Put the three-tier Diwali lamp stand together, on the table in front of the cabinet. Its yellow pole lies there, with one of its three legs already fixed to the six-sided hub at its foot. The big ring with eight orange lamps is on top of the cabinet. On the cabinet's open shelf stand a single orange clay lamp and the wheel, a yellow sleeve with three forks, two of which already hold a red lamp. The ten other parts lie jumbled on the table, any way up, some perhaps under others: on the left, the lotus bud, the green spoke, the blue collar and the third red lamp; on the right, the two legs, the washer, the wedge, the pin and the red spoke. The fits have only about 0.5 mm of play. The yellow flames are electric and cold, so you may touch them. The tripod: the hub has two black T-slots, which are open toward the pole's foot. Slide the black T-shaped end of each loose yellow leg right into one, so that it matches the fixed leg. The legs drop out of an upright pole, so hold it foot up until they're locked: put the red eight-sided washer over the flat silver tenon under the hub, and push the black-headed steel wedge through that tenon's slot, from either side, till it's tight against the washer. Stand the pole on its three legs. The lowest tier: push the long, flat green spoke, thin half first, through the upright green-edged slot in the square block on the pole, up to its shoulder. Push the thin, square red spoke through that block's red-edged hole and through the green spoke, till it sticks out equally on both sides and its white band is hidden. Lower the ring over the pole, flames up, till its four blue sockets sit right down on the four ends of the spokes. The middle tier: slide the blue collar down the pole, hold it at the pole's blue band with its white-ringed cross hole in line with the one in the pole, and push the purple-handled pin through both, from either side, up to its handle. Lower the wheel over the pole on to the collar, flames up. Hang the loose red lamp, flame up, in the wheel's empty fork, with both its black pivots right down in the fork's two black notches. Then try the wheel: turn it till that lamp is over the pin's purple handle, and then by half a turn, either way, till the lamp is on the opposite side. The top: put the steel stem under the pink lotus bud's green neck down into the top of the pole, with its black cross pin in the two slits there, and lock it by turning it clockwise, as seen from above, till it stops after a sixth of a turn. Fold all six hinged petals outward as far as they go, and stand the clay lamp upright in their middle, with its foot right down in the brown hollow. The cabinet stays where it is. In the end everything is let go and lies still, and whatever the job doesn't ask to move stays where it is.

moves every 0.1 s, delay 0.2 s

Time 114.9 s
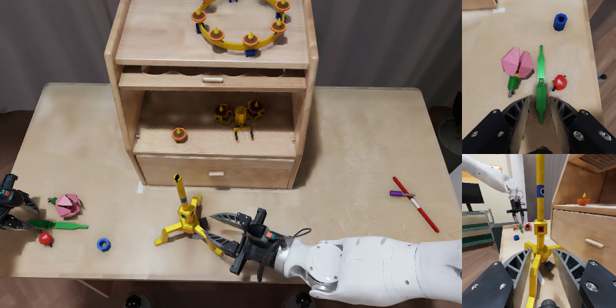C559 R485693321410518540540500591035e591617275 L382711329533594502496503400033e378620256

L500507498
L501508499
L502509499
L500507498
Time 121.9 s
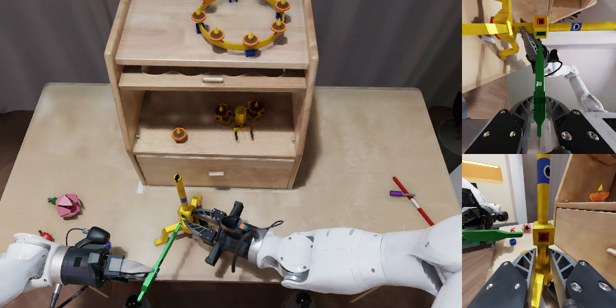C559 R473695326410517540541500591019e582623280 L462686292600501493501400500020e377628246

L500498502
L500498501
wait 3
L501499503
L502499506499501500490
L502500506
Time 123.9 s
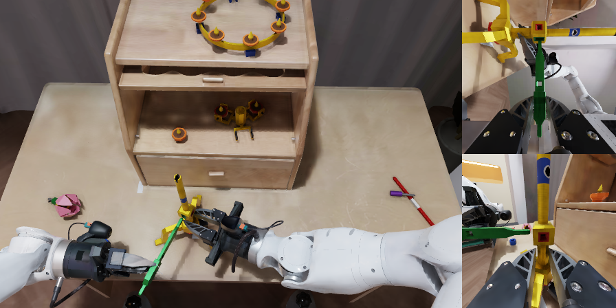C559 R473695326410517540541500591019e582623280 L463685294600501493501400501020e378629248

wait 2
L501499501500499500490
L502499502
L502499503
L502500504
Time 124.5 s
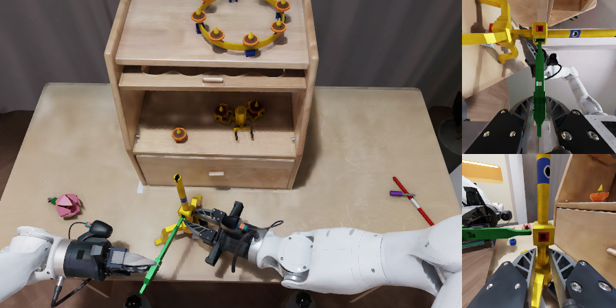C559 R473695326410517540541500591019e582623280 L463685295600501493501400501020e378629248

L503500506
L504500507
L503500505
L502500505
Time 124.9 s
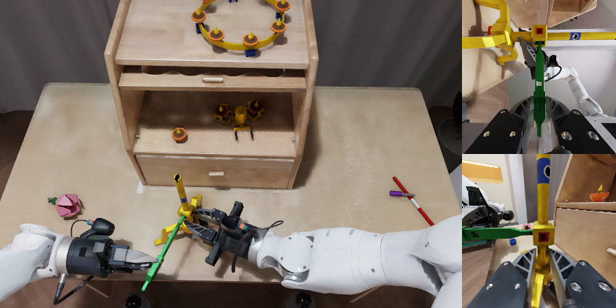C559 R473695326410517540541500591019e582623280 L464685297600501493501400501020e379630249

L502500506
L502500506
L502500506
L503500507e502497508
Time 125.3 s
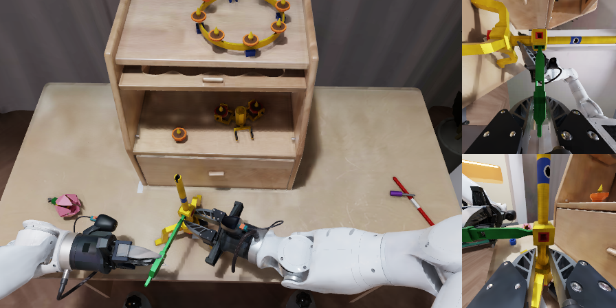C559 R473695326410517540541500591019e582623280 L465685299600501493501400501020e379631251

L503500506e502496508
L502501504
L502501505
L502500505
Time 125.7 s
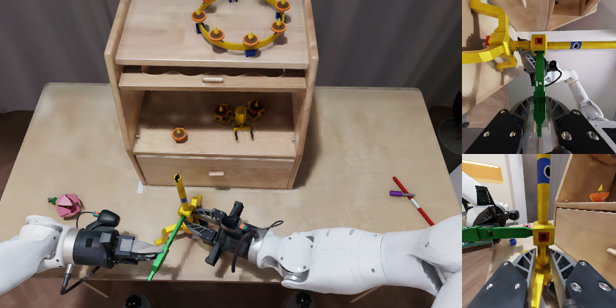C559 R473695326410517540541500591019e582623280 L466685301600501493501400501019e380630253

L502500505
L503500507
L503500506
L502499506
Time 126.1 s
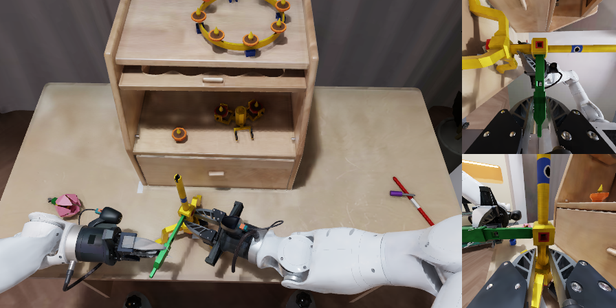C559 R473695326410517540541500591019e582623280 L467685303600501493501400501019e381631254

L503499507
L502500506
L502500506e502496508
L503499507e503496509
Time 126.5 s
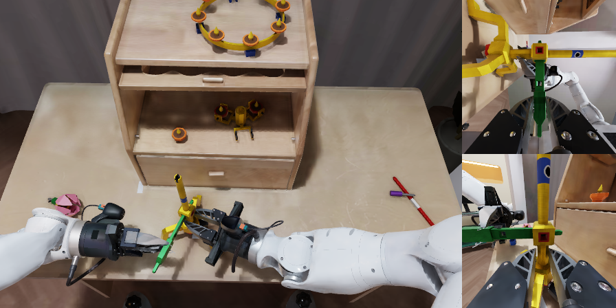C559 R473695326410517540541500591019e582623280 L468685305600501493501400501019e383632256

L502500505
L502500505
L503499506
L502499505
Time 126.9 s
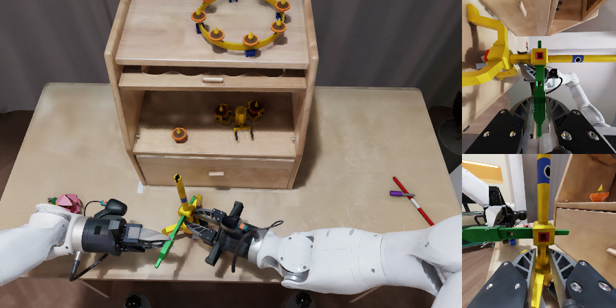C559 R473695326410517540541500591019e582623280 L469685308600501493501400501019e384631259

L502500506
L503500507
L502499506
L502499506e503496508
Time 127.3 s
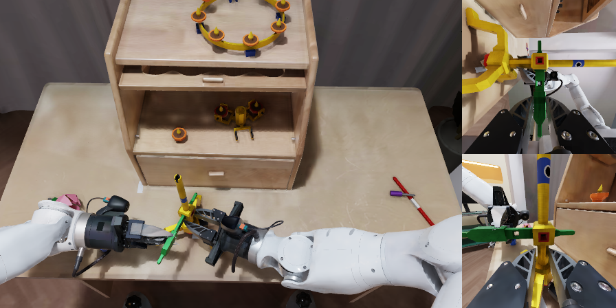C559 R473695326410517540541500591019e582623280 L470685310600501493501400501019e385632260

L503499507e504496509
L502500505
L502500505
L502499506
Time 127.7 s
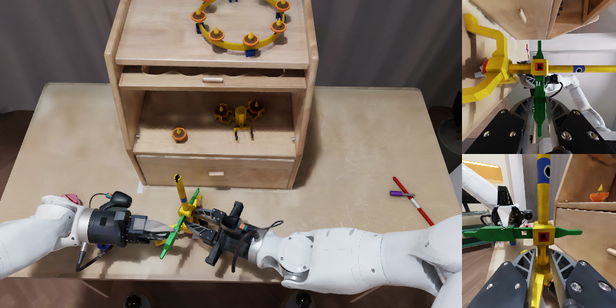C559 R473695326410517540541500591019e582623280 L471685312600501493501400501019e386631263

L502499505
L502499506
L503499507
L502499506
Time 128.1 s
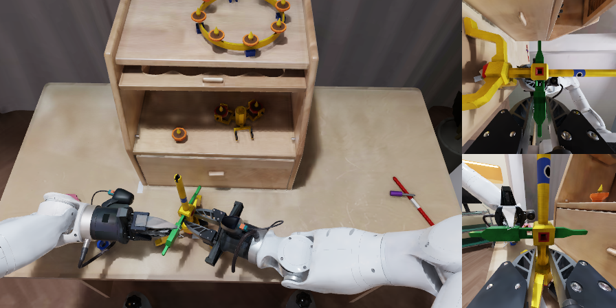C559 R473695326410517540541500591019e582623280 L472685314600501493501400501019e388632264

L502499506e504496508
L503499507e505496509
L502500505
L502500505
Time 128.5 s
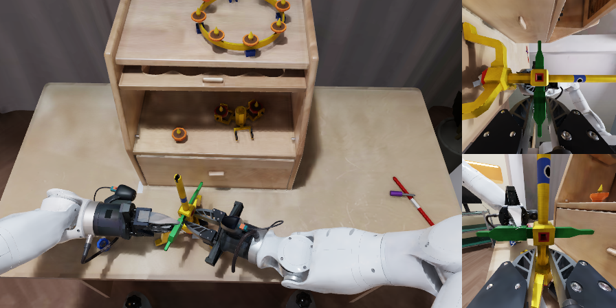C559 R473695326410517540541500591019e582623280 L473685316600501493501400501019e389631267

L502499506
L501499504
hold
hold
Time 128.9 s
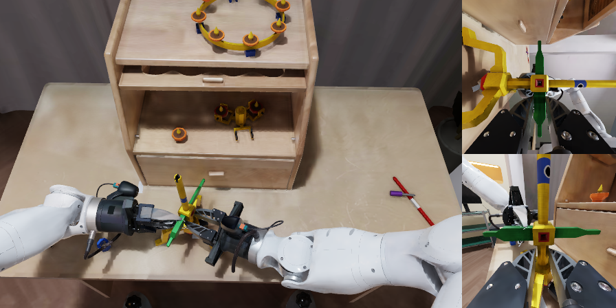C559 R473695326410517540541500591019e582623280 L474685318600501493501400501019e391632268

hold
R500500500500500500517
R500499500500500500517
R500499500500500500509
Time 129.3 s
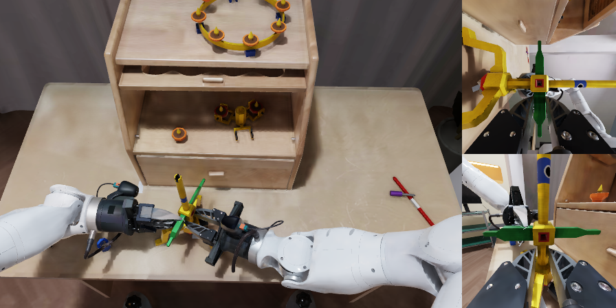C559 R473695326410517540541500591023e582623280 L474685318600501493501400501019e391632268

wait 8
R501500500
R502500499
R509499495
R516497492
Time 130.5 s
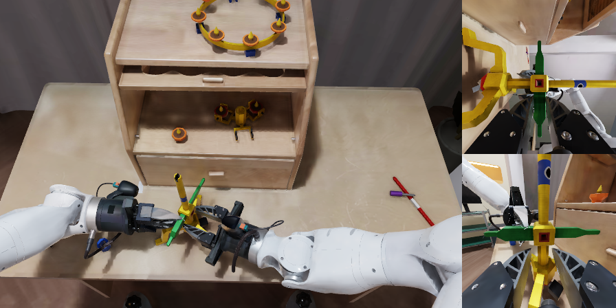C559 R473695326410517540541500591035e583623280 L474685318600501493501400501019e391632268

R522496491
R525495489
R531498493498502499500
R534501496496503497500e523491476
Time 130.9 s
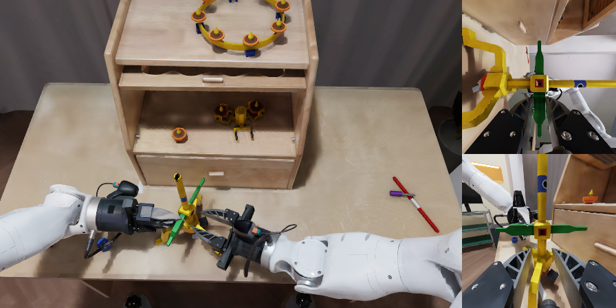C559 R480694323410517540541500591035e588621276 L474685319600501493501400501019e391632268

R528501499497503497500e519493479
R528500501498504497500
R531502501496504496500
R536503502495505496500
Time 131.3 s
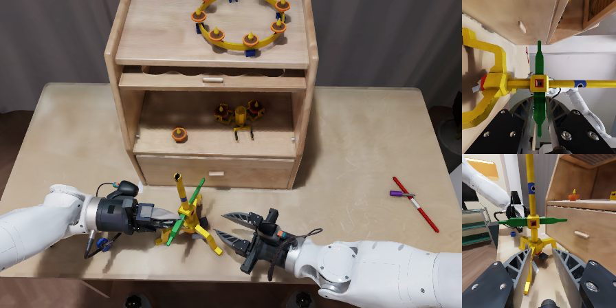C559 R493694322413523543544502590035e596617268 L474685319600501493501400501019e391632268

R522500501498503497500
R522501501498503497500
R529502502496504496500
R537503503496505495500
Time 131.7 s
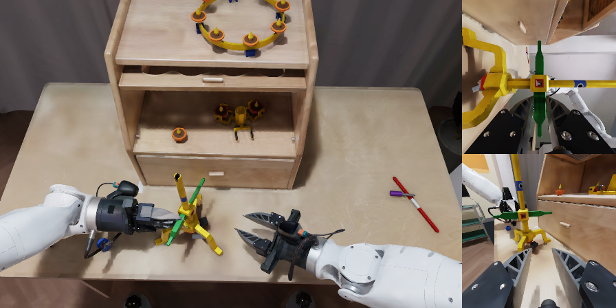C559 R505695322416530546549504587035e601613261 L474685319600501493501400501019e391632268

R522500502498503498500e508497482
R522501502497503498500e507498482
R530503502496504496500
R537503503496505495500
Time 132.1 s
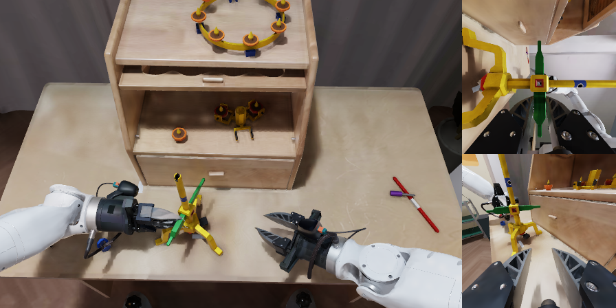C559 R517696323421536549554506584035e605610253 L474685319600501493501400501019e391632268

R522500502498503497500
R523501503498504497500
R531502502496504496500
R537502503496505496500
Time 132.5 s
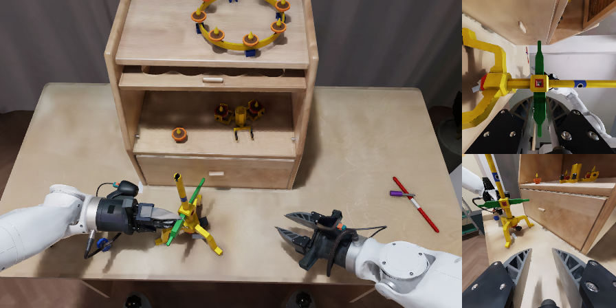C559 R528697324426543551559506580035e608608246 L474685319600501493501400501019e391632268

R523501503498504498500
R523501503498503497500
R531502502497504496500
R539502505497505495500
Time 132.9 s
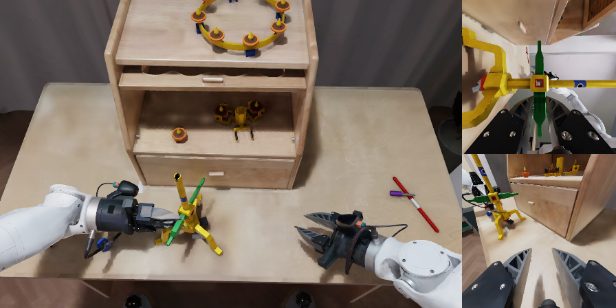C559 R540699324431550552564508577035e610606240 L474685319600501493501400501020e391632268

R524501503498503497500
R524500504498504497500
R531502502496504496500
R538501504496505495500
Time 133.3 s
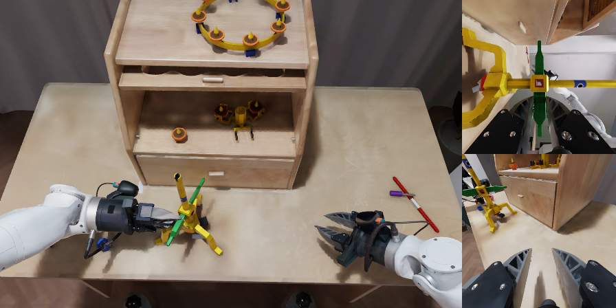C559 R552700325437556554568507573035e610605235 L474685319600501493501400501020e391632268

R524500504498503497500
R523500504498503497500
R531502503497504496500
R538502504497505495500
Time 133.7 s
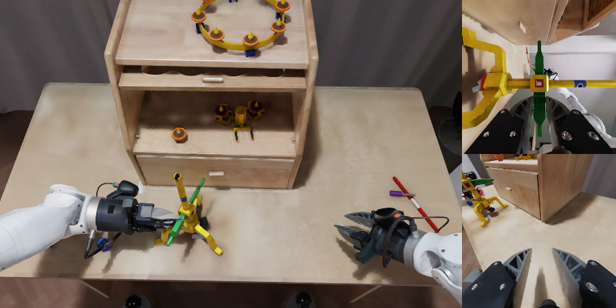C559 R563701325443562554572508569035e611604231 L474685319600501493501400501020e391632268

R524501503498504497500
R524500503498504497500
R532502502496504496500
R539502504496505495500
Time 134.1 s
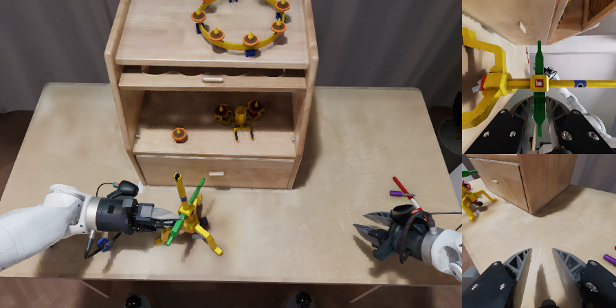C559 R575702326449567554576507564035e611604229 L474685319600501493501400501020e391632268

R525500504498503497500
R524500503498503497500
R532502502497504495500
R537502503496505495500
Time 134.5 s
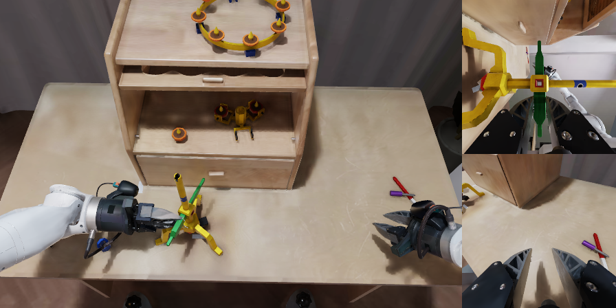C559 R587703327455572553580506560035e611604229 L474685319600501493501400501020e391632268

R523501503498503497500
R523501504498503497500
R531502503496504496500
R538502503496505495500
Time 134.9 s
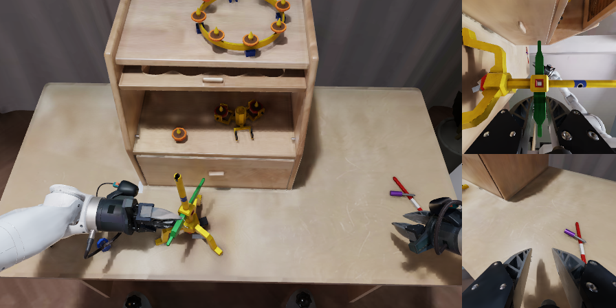C559 R599704327463577551584504555035e611604230 L474685319600501493501400501020e391632268

R524500503498503497500
R521501503498503497500
R523501503497503496500
R524501502498503497500
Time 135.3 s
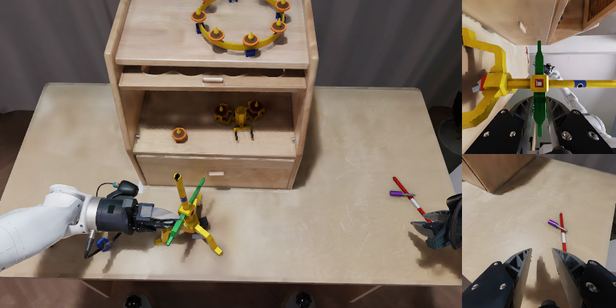C559 R611705328470582549587502550035e611604232 L474685319600501493501400501020e391632268

R519500502498502498500
R516502501498502498500
R510502501
R508502500499501499500
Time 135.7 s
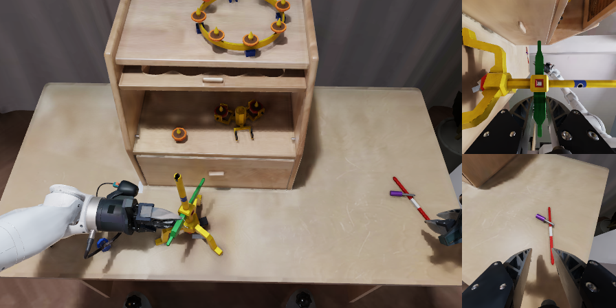C559 R619705329475584548589500546035e610604235 L474685319600501493501400501020e391632268

R507501500
R507501500499501499500
R508502500499501498500
R508502501
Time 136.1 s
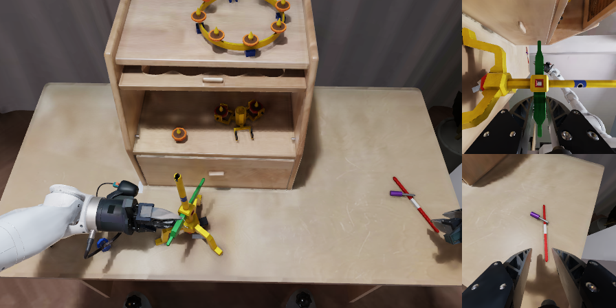C559 R623705329477585547589500545035e610604237 L474685319600501493501400501020e391632268

R508502500498501499500
R504501500
Re500504498
Re500504497
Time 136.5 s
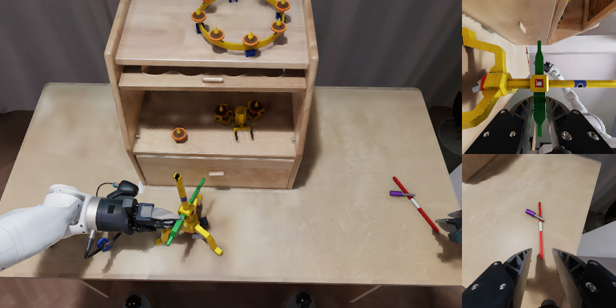C559 R626706329479586546590499544035e610604238 L474685319600501493501400501020e391632268

hold
R501501498
hold
hold
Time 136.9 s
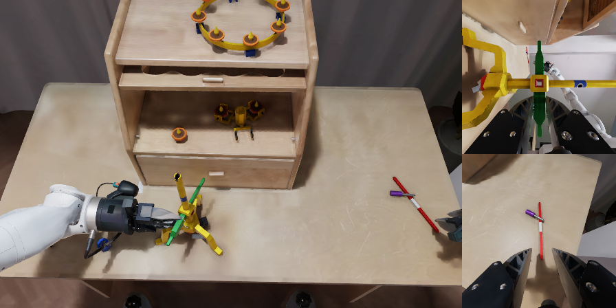C559 R625706329479586546590499544035e610605238 L474685319600501493501400501020e391632268

hold
hold
hold
R499503501500500500484
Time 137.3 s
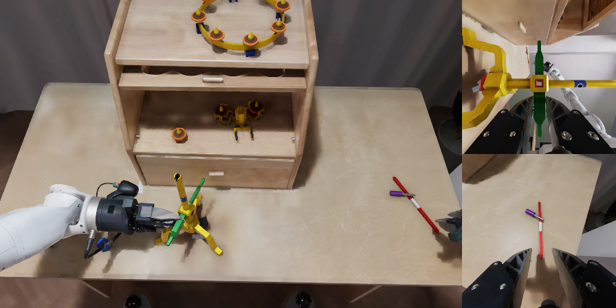C559 R625706329479586546590499544035e610605238 L474685319600501493501400501020e391632268

R499507503500500500484
R497513508500499499492
R496517508
R497513505
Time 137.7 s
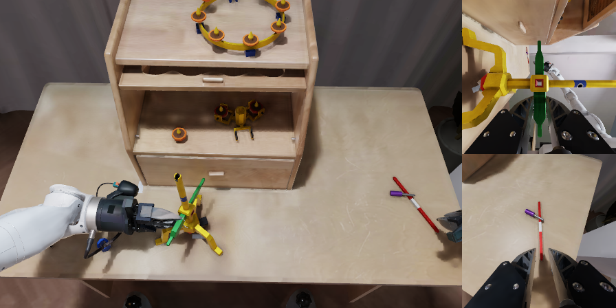C559 R625707330479586546590499544021e610606239 L474685319600501493501400501020e391632268

R499511503
R498511505
R497511505
R499507502
